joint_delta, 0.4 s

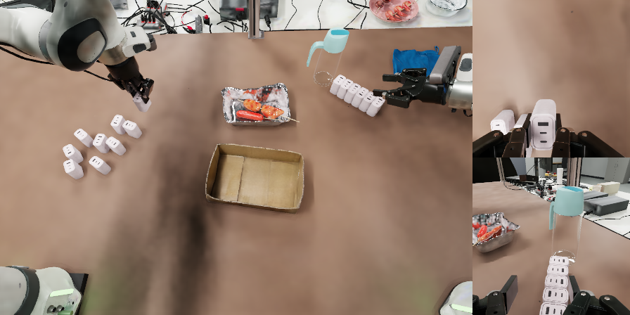R joints 63 45 -65 -135 126 97 -140, 593 -373 127, 51 75 -43, 83 -56 1, 64. L joints -8 16 -12 -123 7 139 -6, 545 344 137, 3 0 -100, -30 -95 -1, 29. Camera 7 0 782, 46 7 -89, 4 -100 -5

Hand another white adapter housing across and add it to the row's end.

R647422479470454556498501 L401471453497489454294471
